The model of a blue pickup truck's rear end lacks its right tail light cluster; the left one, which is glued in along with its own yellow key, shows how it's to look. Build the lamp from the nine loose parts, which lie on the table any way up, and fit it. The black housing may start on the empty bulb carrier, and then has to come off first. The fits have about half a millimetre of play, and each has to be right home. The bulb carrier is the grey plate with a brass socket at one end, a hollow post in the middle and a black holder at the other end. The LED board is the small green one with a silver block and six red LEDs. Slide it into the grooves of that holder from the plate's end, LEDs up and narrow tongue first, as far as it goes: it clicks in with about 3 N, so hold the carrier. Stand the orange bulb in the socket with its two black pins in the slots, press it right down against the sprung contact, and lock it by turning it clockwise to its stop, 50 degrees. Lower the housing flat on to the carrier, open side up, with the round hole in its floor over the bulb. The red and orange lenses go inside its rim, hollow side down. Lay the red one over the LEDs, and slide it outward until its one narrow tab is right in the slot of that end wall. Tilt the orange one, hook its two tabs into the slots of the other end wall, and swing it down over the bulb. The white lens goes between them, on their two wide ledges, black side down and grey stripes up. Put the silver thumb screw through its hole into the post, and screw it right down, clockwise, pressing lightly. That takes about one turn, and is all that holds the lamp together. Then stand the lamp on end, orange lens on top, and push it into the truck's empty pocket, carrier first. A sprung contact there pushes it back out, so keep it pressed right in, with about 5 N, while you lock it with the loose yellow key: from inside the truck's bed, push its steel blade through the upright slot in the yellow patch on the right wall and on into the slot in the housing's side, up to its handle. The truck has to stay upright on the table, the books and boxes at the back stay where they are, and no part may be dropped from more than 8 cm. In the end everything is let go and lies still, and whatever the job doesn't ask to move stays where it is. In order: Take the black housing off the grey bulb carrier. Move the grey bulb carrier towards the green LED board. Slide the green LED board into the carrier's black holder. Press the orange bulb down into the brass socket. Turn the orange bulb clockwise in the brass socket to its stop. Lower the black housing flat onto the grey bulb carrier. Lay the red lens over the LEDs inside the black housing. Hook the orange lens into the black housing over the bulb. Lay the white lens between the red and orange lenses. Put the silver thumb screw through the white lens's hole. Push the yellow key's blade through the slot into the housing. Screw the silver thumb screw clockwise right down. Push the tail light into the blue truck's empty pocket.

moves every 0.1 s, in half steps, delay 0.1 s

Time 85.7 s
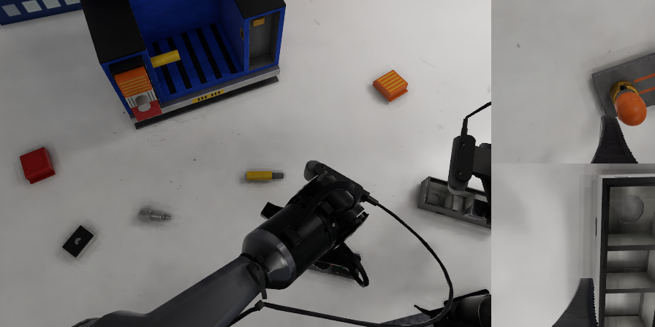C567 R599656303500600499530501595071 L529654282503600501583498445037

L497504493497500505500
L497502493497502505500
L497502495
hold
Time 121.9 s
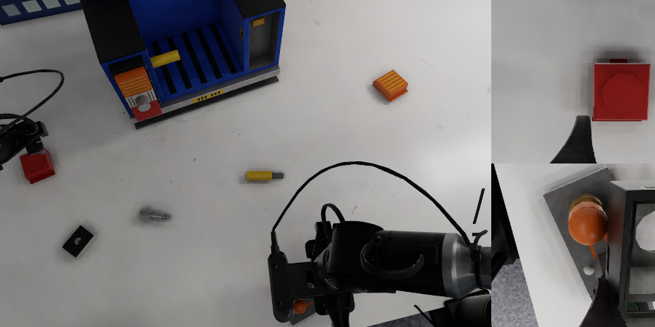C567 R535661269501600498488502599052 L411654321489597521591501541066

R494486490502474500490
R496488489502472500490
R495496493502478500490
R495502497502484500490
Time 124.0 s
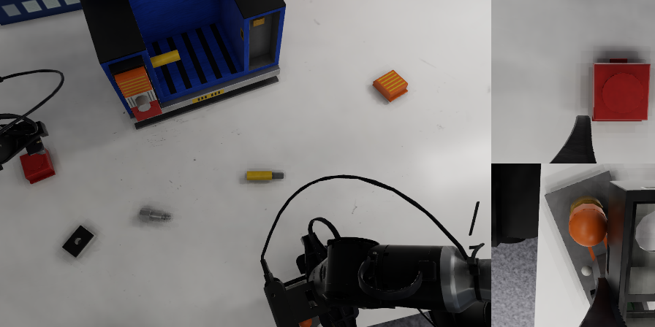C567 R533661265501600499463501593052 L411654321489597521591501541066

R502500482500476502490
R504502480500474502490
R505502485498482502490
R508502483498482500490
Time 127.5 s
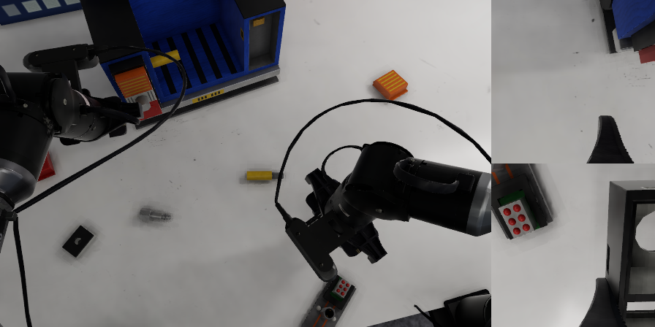C567 R541651291498600500444499583052 L456635326499593537599496514040

R562500532498504498490 L562492481498512500500
R570500534 L568494478498512500500
R581500541498506498490 L581492475498516498500
R561500528 L560494479498512498500
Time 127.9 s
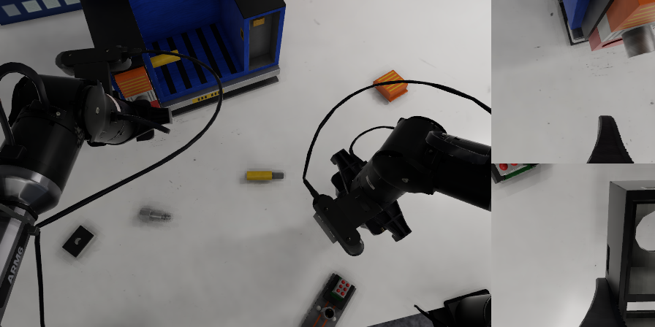C567 R551652298499600500446500584052 L467633323503593538600495507040

R563500522498504498490 L559498474496512499500
R573500522 L568500470494512499500
R587502525498506498490 L582502465494516499500
R564502516 L559502472496512499500
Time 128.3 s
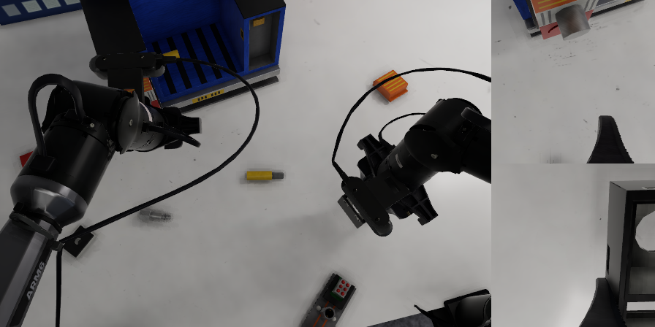C567 R560652302500600500447500585052 L477633320506593537600493500040

R561502510 L556502469496512499500
R566504507498504498490 L564502463496514499500
R576504507498506498490 L575502457496516499500
R555504502 L554502467496512501500
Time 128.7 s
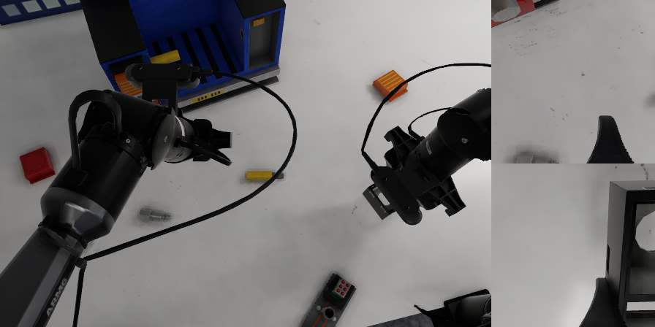C567 R572653305501600499450501586052 L489633315511593535599492491040

R530502496 L551502464496512501500
R513500495 L557502457496514501500
R507500495 L571504448494516501500
R507498495 L550504460496512501500
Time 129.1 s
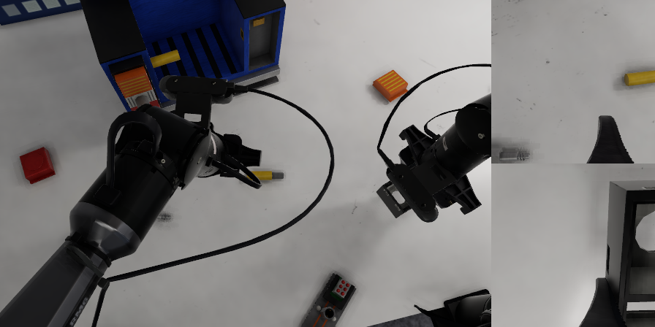C567 R575653305501600499450502586052 L499633309514593533598491484040

R507498495 L546508457494512501500
R505500497 L552510452493514503500
R503500497 L564512443493516503500
L544510457493512503500
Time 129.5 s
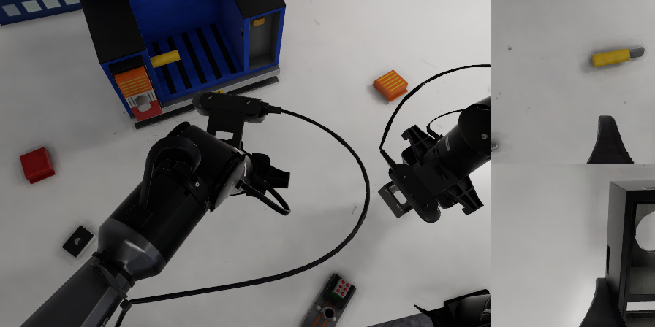C567 R576653305501600499450502587052 L508634303516594530597491477040

L541514454493512505500
L545518446493514505500
L556524435490516506500
L540520451493512505500
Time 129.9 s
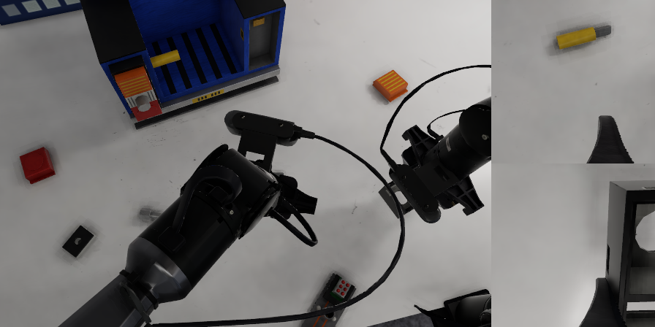C567 R576653305501600499450501587052 L515635296518595527595491471040

L536522451492512507500
L539530443490514508500
L548534431490516510500
L532530448492512508500
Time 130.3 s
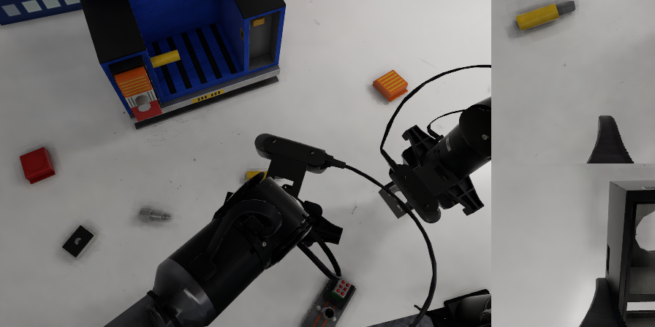C567 R576653305501600499450501587052 L522637288519595523593491464040

L528532447492512510500
L530536441491514512500
L536542428489516514500
L522534446491512512500
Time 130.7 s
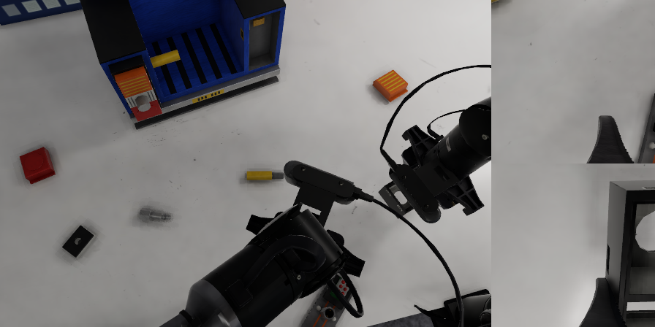C567 R576653305501600499450501587052 L529641278517597518589493456040

L519536443491512512500
L520536439493512513500
L521538435493514513500
L517534444493510513500
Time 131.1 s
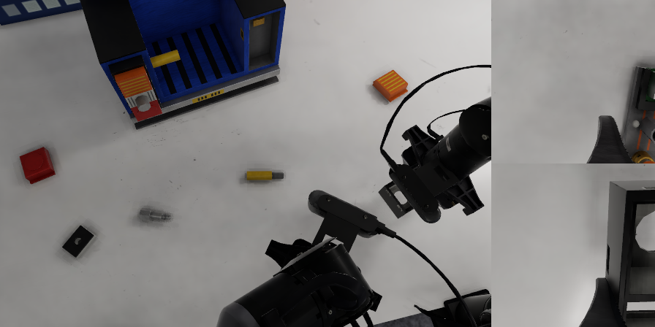C567 R576653305501600499450501587052 L534646268514598514586495450040

L510530453495510511500
L507526461495508511500
L506524464495508511500
L503522470496506509500
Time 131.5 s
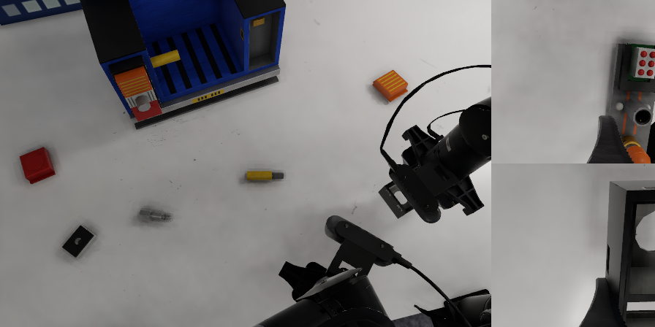C567 R576653305501600499450501587052 L536648263512599512584496446040

L502520474498504508500
L501516478498504508500
L499518477498504508500
L498518479498504510500
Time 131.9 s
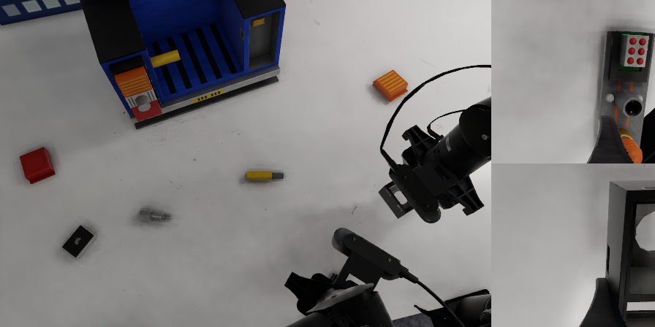C567 R576653305501600499450501587052 L537650259511599511583497444040

L498518479496504507500
L497514485496504507500
L496512489499504506500
L496510491499502506500
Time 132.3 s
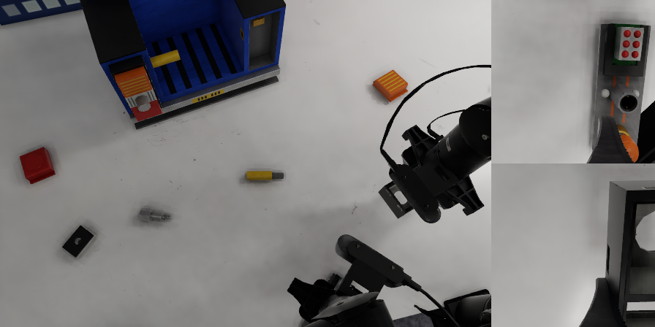C567 R576653305501600499450501587052 L538651258510599510582498444040

L496510491499502506500
L495510493499502506500
L495510493499502506500
L497508495
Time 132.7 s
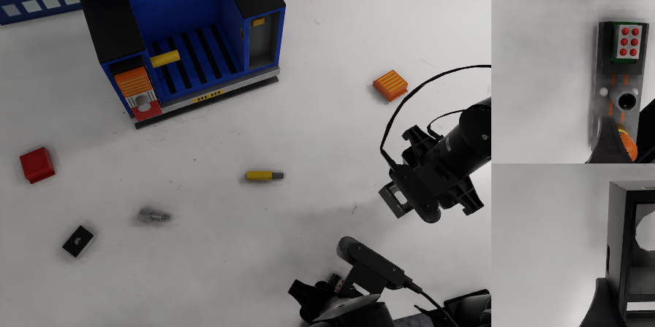C567 R576653305501600499450501587052 L538651257509599510582498443040

L497506497
hold
hold
hold
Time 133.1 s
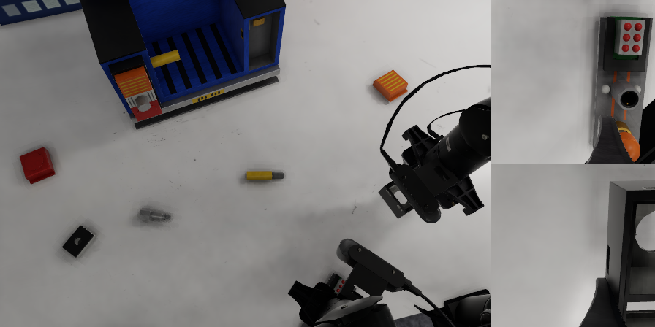C567 R576653305501600499450501587052 L537652257508599510582499442040

hold
L504522501
L508540502
L508538502
L511536505
L511532507
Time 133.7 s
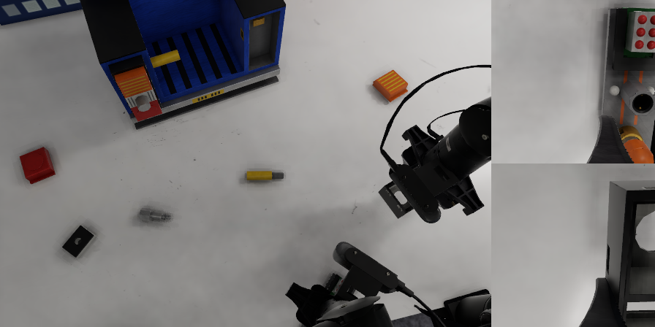C567 R576653305501600499450501587052 L537658256505600509582501443040

L511532507
L510528508
L510522508
L508518508
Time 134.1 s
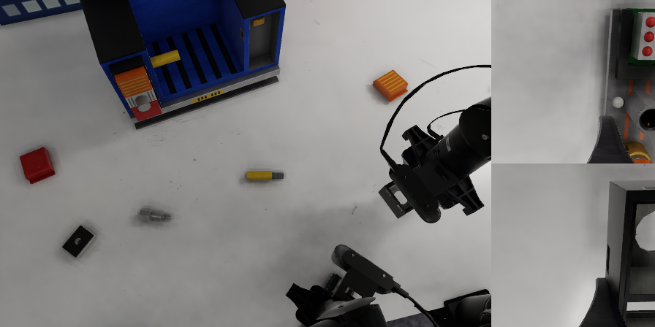C567 R576653305501600499450501587052 L537663256505600509581501442040

L507516508
L507518508
L507518508
L507512508
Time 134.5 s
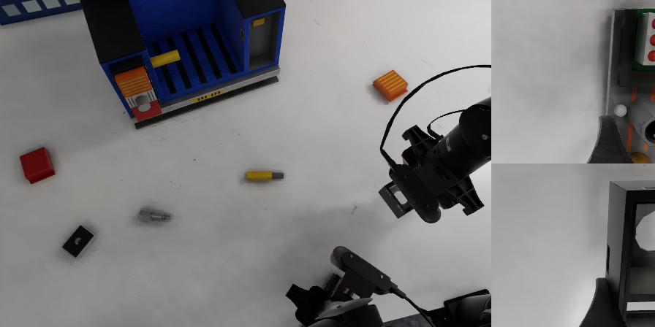C567 R576653305501600499450501587052 L537666256505599509581501442040

L507506508
L507502508
L507500508
L505500505
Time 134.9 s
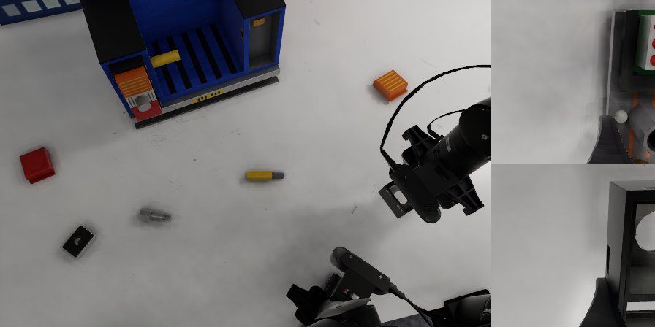C567 R576653305501600499450501587052 L538667256506599509581501442040

hold
hold
L500500500500500502469
L500500500500500502469
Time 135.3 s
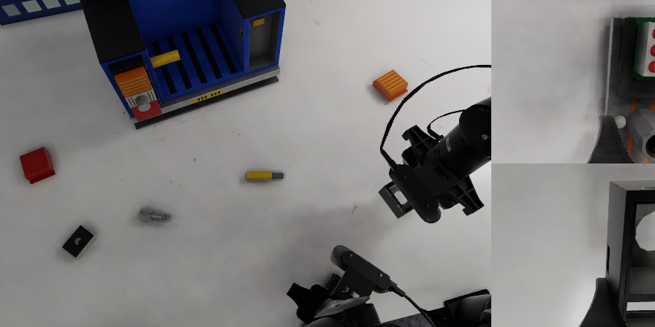C567 R576653305501600499450501587052 L538667257507599509582500442033

L500500500500500502483
L500498500500500500491
L500498500500500500491
L500498500500500500491
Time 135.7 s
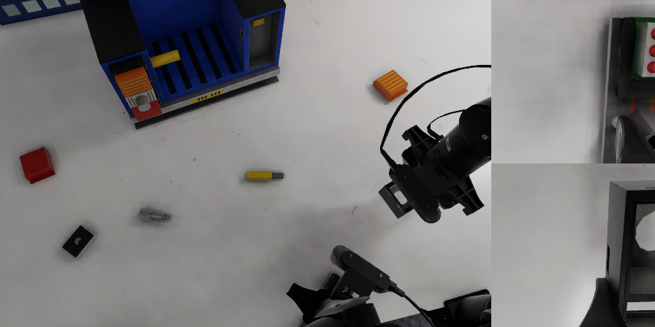C567 R576653305501600499450501587052 L538667257507599509582500442018

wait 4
L502466498
L503434495498500498490
L497428522498510500490
L491434551498518500490
L490458543498518500490
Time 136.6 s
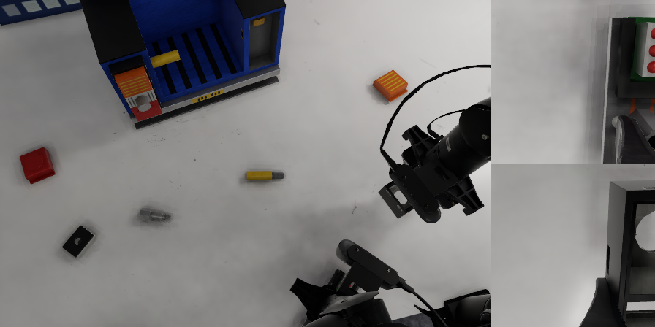C567 R576653305501600499450501587052 L538659261506599509579501439018

L485480550498520500490
L483494558498524500490
L487498557498524498490
L482502564500524498490
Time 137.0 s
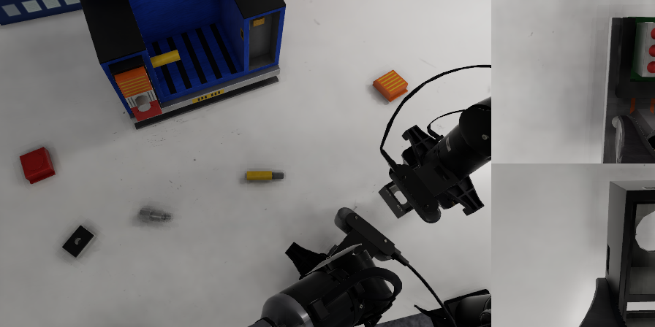C567 R576653305501600499450501587052 L535657271507599508572501431018

L477502569500526498490
L480500561498524498490
L475502564498526498490
L473504566500526498490
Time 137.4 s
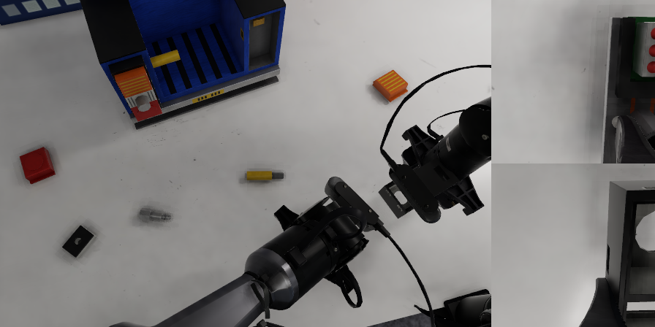C567 R576653305501600499450501587052 L531659282508599507563500423018

L472504559500526498490
L477510550500520498490
L481514539501516496490
L485516529501512496490
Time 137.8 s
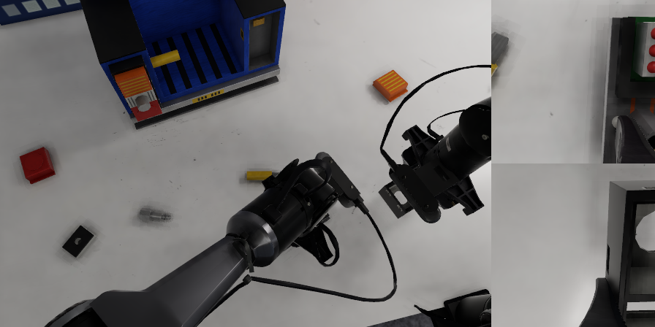C567 R576653305501600499450501587052 L525661291507600505554501416018

L491514523501510496490
L498510516503508497490
L504512509501504496490
L507512504
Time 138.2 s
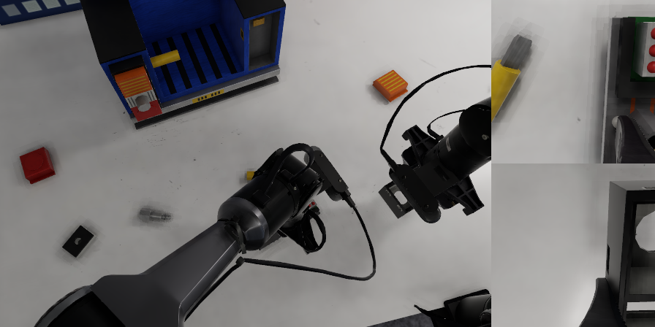C567 R576653305501600499450501587052 L523664294507600505551501414018

L508516502
L508512500
L506512499
L506514499
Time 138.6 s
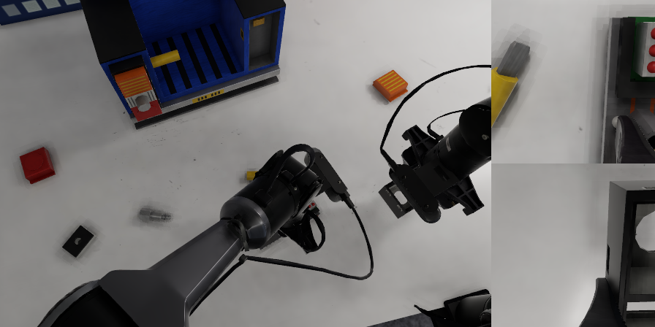C567 R576653305501600499450501587052 L523666294507600505550501414018

L507514497
L506510499
L507506497
L505504497
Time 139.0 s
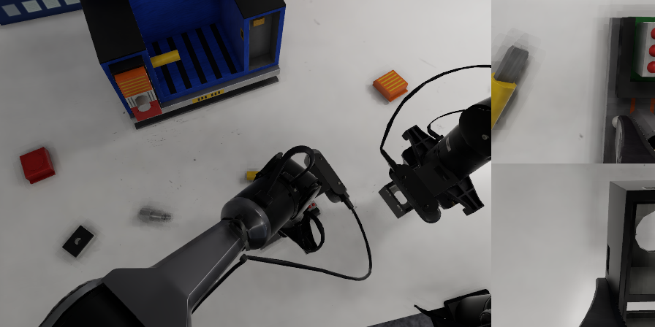C567 R576653305501600499450501587052 L524667295508600506550501414018

L503504497
L503506497
L503504497
L503504497
L501504496
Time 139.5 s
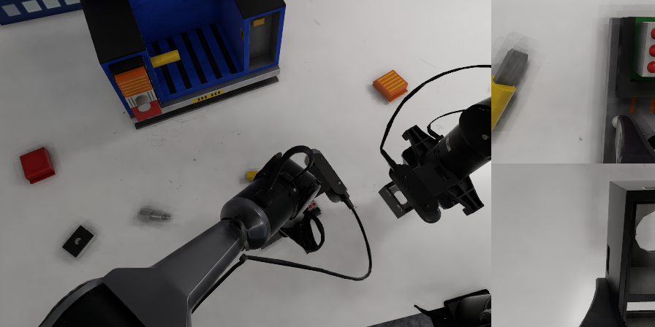C567 R576653305501600499450501587052 L524667295509599506550500414018

L499504496
L498502498
L498502498
L498502498
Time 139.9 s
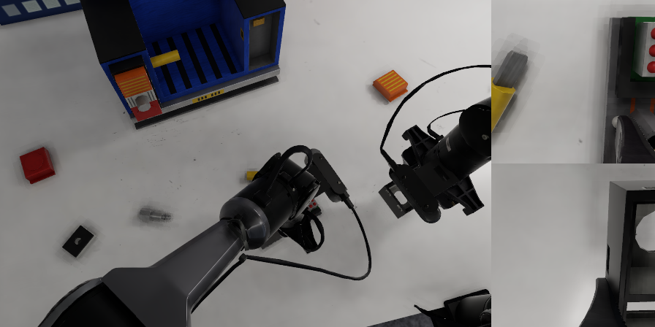C567 R576653305501600499450501587052 L524667295510599506550500414018

L498502498
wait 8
L500500500
hold
hold
L502500502500500500517
L502500502500500500517
L502498502500500500512
L503492505
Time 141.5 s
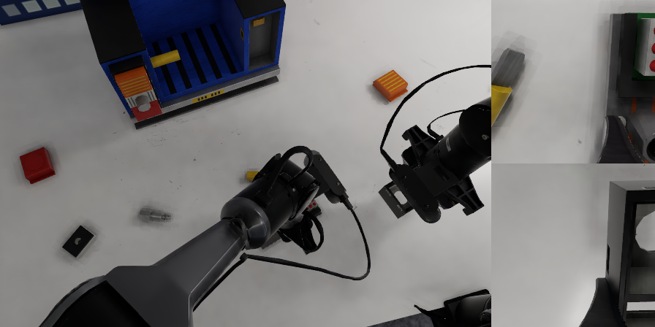C567 R576653305501600499450501587052 L524668295509599505550500414033

L503492505
L503492505
L503494505
L503494505
L503494503
L499466504505500497500
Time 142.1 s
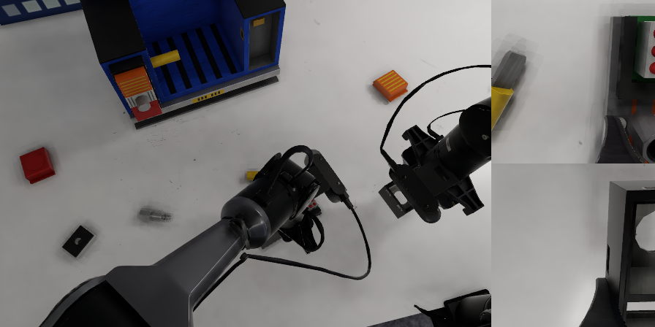C567 R576653305501600499450501587052 L524668295509599505550500414034

L497438503505500497500
L495434503505500497500
L484430515507494497506
L470430524507488497506
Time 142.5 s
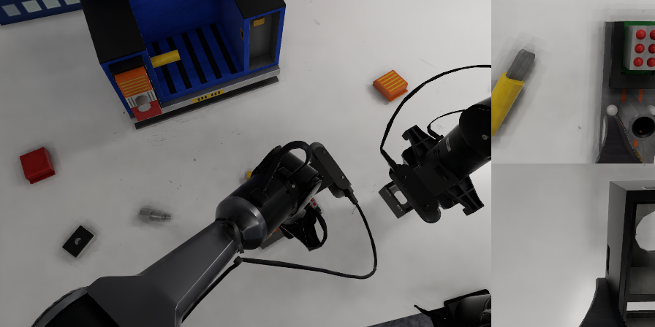C567 R576653305501600499450501587052 L524659295511599507550501414037

L465436527505486497500
R477498509 L452448539507478497527
R455496517 L444460549507474495527
R441494524 L439468554509470496514
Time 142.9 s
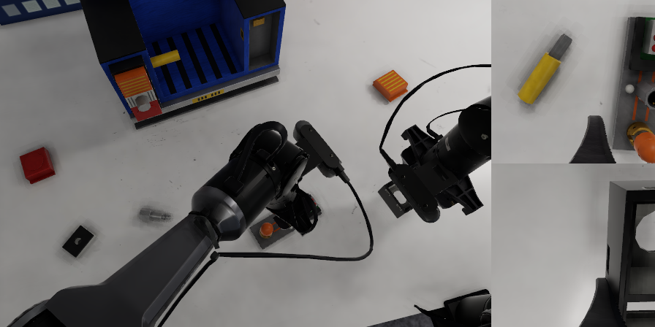C567 R574652306501600499450501587052 L519651300512599510557501418058

R428496521 L434470555509470496500
R420498517496500499490 L433470553509470496500
R415498514 L431470552511470496500
R414500508 L427472551511470496500
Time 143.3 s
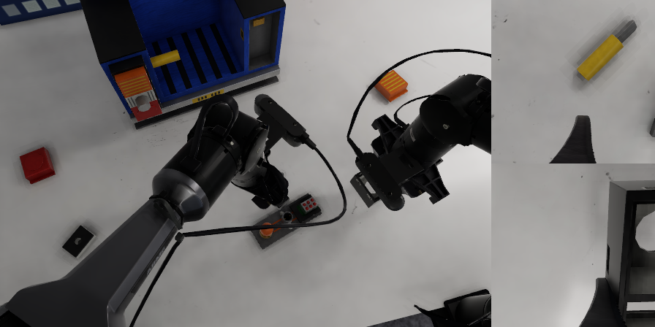C567 R561652310500600500450500587052 L507647309512598515572502430066

R412502501 L426472549511468496500
R413502497 L426474549511468496500
R414504491 L424478547511468496500
R413506487 L422482546511468496500
